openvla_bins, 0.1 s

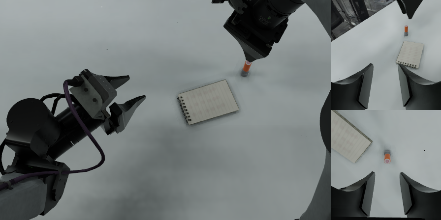R 186 -132 706, -28 24 93, 51 -79 35, 45. L -63 -40 627, 75 -60 27, 65 74 -17, 45. Camera 702, -2 -41 -91

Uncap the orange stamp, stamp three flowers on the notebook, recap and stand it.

done
